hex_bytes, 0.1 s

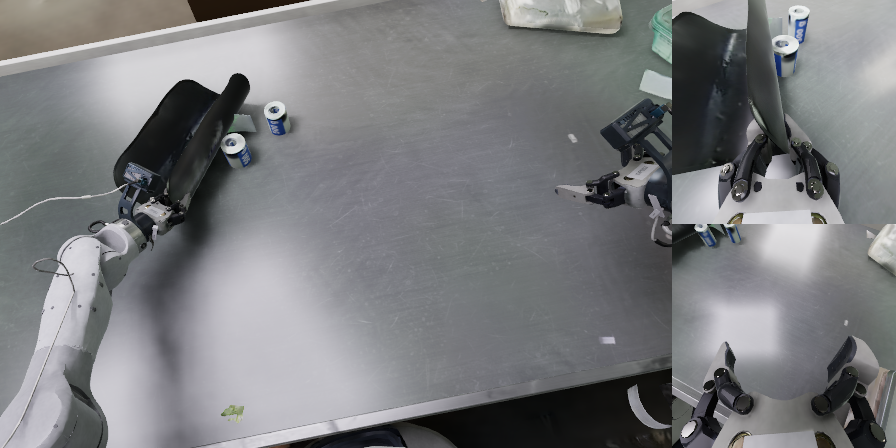R 340 599 385, -47 56 68, 82 -2 57, 126. L -403 801 489, 45 40 80, 88 -2 -48, 7. Camera 874, -8 89 45, 100 9 0

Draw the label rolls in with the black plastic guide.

80080080080080080000080F86581D7B780B826FFF
